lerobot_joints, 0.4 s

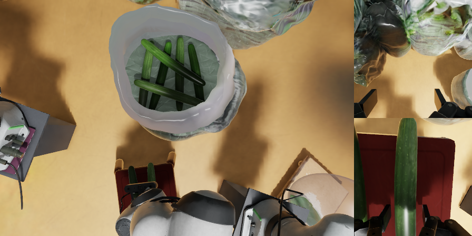R joints 92 62 8 -119 -48 164 115, -120 -87 267, 11 -19 -98, 46 -86 22, 54. L joints 6 -62 5 -162 2 127 7, 350 536 888, 46 2 -89, 2 -100 -2, 88. Camera 169 -14 1431, 5 -4 -100, 35 -94 6
{"right_j1.pos": 91.7, "right_j2.pos": 61.8, "right_j3.pos": 8.2, "right_j4.pos": -119.2, "right_j5.pos": -47.9, "right_j6.pos": 163.7, "right_j7.pos": 115.4, "right_grip.pos": 61, "left_j1.pos": 5.8, "left_j2.pos": -62.4, "left_j3.pos": 5.0, "left_j4.pos": -161.9, "left_j5.pos": 2.1, "left_j6.pos": 126.7, "left_j7.pos": 7.1, "left_grip.pos": 100}

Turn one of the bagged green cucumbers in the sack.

{"right_j1.pos": 87.2, "right_j2.pos": 52.3, "right_j3.pos": 13.4, "right_j4.pos": -124.8, "right_j5.pos": -45.2, "right_j6.pos": 158.3, "right_j7.pos": 112.2, "right_grip.pos": 61, "left_j1.pos": 5.8, "left_j2.pos": -62.4, "left_j3.pos": 5.0, "left_j4.pos": -161.9, "left_j5.pos": 2.1, "left_j6.pos": 126.7, "left_j7.pos": 7.1, "left_grip.pos": 100}
